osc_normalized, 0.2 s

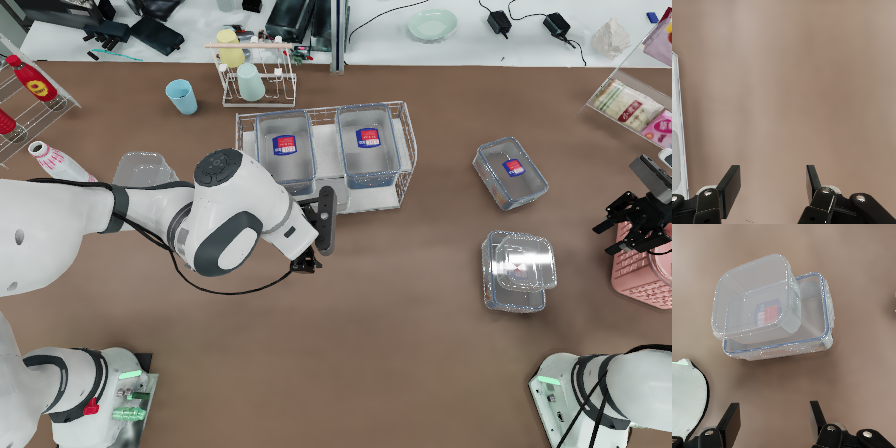R 297 -591 161, -30 50 -81, 92 -9 -39, 62. L 261 47 170, -2 -34 -94, -100 4 0, 59. Camera 1 4 909, 40 1 -91, 1 -100 0

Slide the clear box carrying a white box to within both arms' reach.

[-0.076, 0.123, -0.191, 0.000, 0.000, 0.000, -0.39, 0.000, 0.000, 0.000, 0.000, 0.000, 0.000, -0.34]
